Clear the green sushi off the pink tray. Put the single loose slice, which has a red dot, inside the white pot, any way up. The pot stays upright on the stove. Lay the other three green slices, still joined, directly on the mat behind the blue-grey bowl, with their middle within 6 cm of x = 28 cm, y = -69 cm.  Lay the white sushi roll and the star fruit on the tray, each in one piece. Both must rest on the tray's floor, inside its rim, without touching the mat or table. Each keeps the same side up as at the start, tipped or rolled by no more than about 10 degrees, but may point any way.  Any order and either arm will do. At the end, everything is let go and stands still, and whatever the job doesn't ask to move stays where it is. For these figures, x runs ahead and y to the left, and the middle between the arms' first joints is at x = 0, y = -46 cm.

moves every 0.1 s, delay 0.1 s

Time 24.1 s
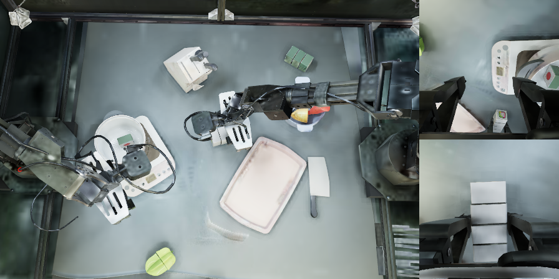C573 R516764335480598495527500404038 L456734289523597510451502587062

R502479496 L508505460501499502500
R499479496 L506505470
R502479494500506502490 L506507470502499502500
R505477491500511502490 L507507467502498502500
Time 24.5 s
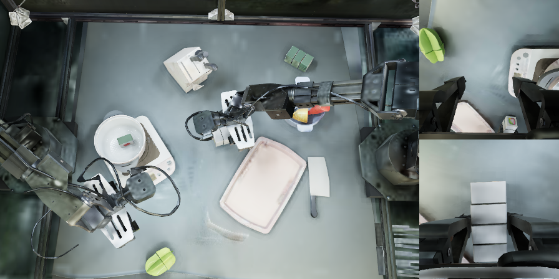C573 R518761334482598494526499403038 L458734277522597510449502586062

R510476488500512502490 L507507460502498503500
R508481490501508502490 L504506470
R511486489500508501490 L505509471
R514488487500511501490 L507512467501498501500
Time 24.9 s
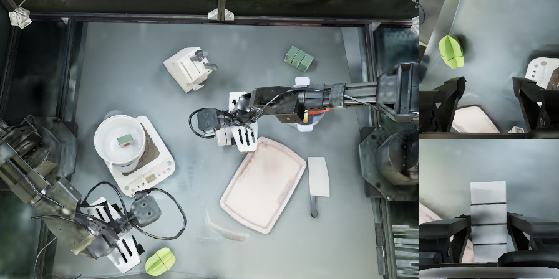C573 R521756331481598497512499401038 L461735266520597511447501585062

R517488485500512501490 L507514461501498502500
R512491488501508502490 L503511470
R512493488501509502490 L503517473501499502500
R515494487500512502490 L505524472
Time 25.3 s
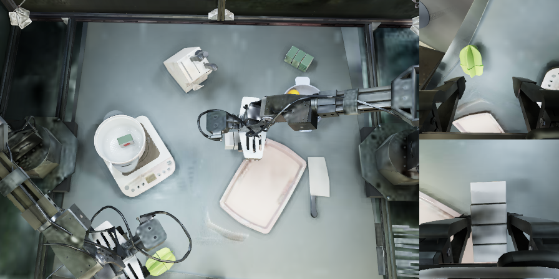C573 R526754327481598500498500400038 L463738255519597511445501583062

R518494485500513501490 L505529468501498502500
R523495481500515501490 L503531476
R526495479500518501490 L501534485501498501500
R528498478500519501490 L500524493
